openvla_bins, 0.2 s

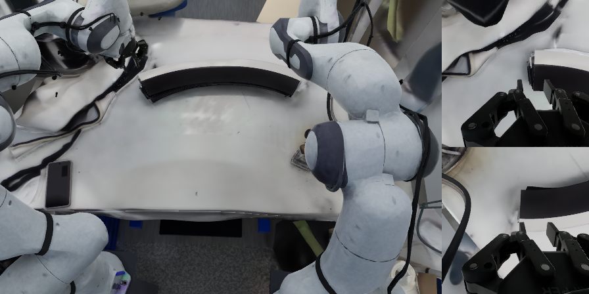R 259 -273 1146, 5 34 94, -90 -40 19, 37. L -298 -267 1131, -7 34 94, 88 -43 22, 37. Camera 1112, 2 -42 -91

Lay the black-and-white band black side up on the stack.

done
